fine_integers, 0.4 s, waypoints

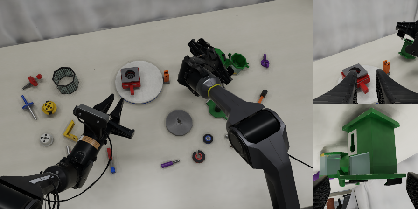R 540 -247 79, 55 -52 -66, 79 57 21, 87. L 395 64 159, 85 -51 -17, -52 -86 -1, 22. Camera -6 9 986, 42 -5 -91, -13 -99 0
53984,-24703,7902,11414,19946,-2474,8694,39505,6398,15865,20919,-5895,17687,2213

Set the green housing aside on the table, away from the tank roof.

55201,-25156,6642,11317,20071,-2258,8536,39496,6383,15864,20997,-5821,17745,2288
